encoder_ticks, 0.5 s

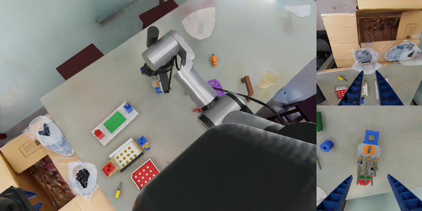R joints -40 -17 -7 -78 -6 93 112, 502 -290 106, 27 -12 -96, 35 94 -1, 74. L joints -47 88 -51 -116 83 65 -42, 351 311 188, 15 -5 -99, 99 0 15, 25. Camera 142 -1 886, 28 -23 -93, -64 -76 0
1591,1852,1973,1161,1982,3108,3324,74,1517,3052,1464,731,2987,2785,1575,25

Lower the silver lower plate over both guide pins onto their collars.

1553,1843,1976,1285,1983,3055,3427,74,1517,3052,1464,731,2987,2785,1575,25
